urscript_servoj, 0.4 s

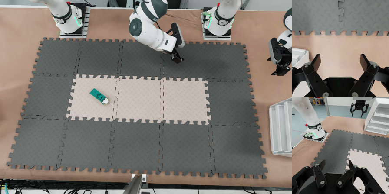R joints 61 34 0 -91 55 148 -85, 333 217 213, -15 65 -74, 98 22 0, 87. L joints 31 -10 -7 -148 -1 139 117, 401 707 187, 2 2 -100, -100 1 -2, 88. Camera 872 45 1041, -32 -2 -95, -2 100 -1
servoj([1.0718, 0.6014, -0.0029, -1.5947, 0.9641, 2.5858, -1.4753]) # right
rq_move(1) # right
servoj([0.5463, -0.1745, -0.1137, -2.5771, -0.0226, 2.4230, 2.0356]) # left
rq_move(0) # left

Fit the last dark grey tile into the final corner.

servoj([0.5481, -0.1830, -0.1126, -2.5159, -0.0211, 2.3581, 2.0361]) # left
